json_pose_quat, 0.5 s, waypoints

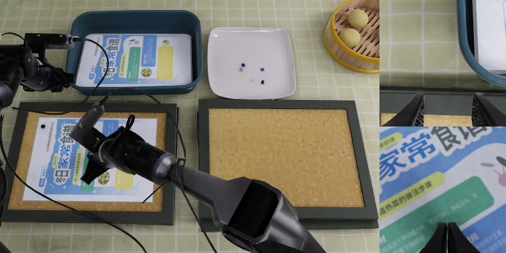R 293 218 52, 25 47 -85, 87 -49 -1, 0. L 447 328 115, 34 4 -94, 1 -100 -4, 34. Camera 3 -7 866, 41 1 -91, 2 -100 0
{"right": {"position": [0.293, 0.218, 0.052], "rotation": [0.146, -0.831, -0.481, -0.236], "gripper": 0.000}, "left": {"position": [0.447, 0.328, 0.115], "rotation": [0.022, -0.984, -0.002, -0.175], "gripper": 0.034}}

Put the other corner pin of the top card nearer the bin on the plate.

{"right": {"position": [0.294, 0.219, 0.038], "rotation": [0.145, -0.831, -0.480, -0.241]}, "left": {"position": [0.392, 0.358, 0.079], "rotation": [0.012, -0.994, -0.065, -0.082], "gripper": 0.035}}
